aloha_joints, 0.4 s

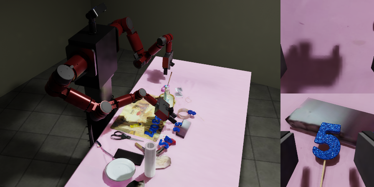R joints 142 -109 11 46 0 -57 -111, 566 -58 59, 76 13 -64, 21 -98 5, 48. L joints -114 -89 106 -115 -12 138 -24, 377 433 113, -1 -1 -100, 1 -100 1, 78. Camera 870 -1535 1276, -28 78 -56, 94 34 0
[-1.988, -1.556, 1.850, -2.013, -0.207, 2.406, -0.412, 1.00, 2.483, -1.902, 0.200, 0.795, 0.003, -0.997, -1.943, 0.62]

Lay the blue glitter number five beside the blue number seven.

[-1.988, -1.556, 1.850, -2.013, -0.207, 2.406, -0.412, 1.00, 2.495, -1.939, 0.168, 0.656, 0.018, -0.897, -1.916, 0.59]
